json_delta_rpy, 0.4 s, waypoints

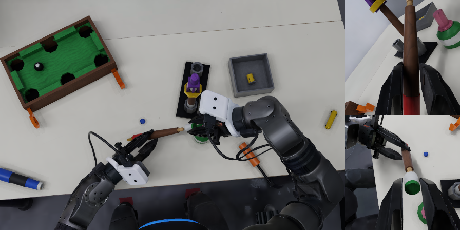R 262 -65 146, 8 79 -61, 95 -26 -20, 15. L 262 28 80, 63 -77 -10, -64 -43 -64, 18. Camera 75 -3 946, 26 -3 -96, -10 -100 0

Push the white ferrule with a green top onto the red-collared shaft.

{"right": {"position": {"x": -1.7, "y": 1.1, "z": 0.4}, "rotation": {"roll": 0.6, "pitch": 0.4, "yaw": 0.4}, "grip": 0.00}, "left": {"position": {"x": 0.0, "y": 0.0, "z": -0.1}, "rotation": {"roll": 0.1, "pitch": 0.1, "yaw": 0.0}, "grip": 0.00}}
